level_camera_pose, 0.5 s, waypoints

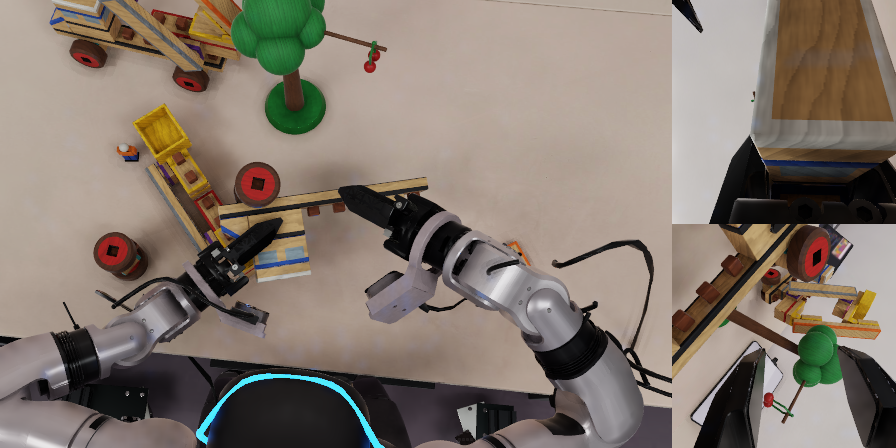R 25 676 213, -70 47 53, -54 -84 3, 41. L -73 771 209, 77 2 64, -18 96 19, 31. Camera 917, 0 96 27, 100 0 0
R506669303430547553446416503041 L482693302577502564482596519031

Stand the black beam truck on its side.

R517681301462569562408462487041 L482693302577502564482597519000
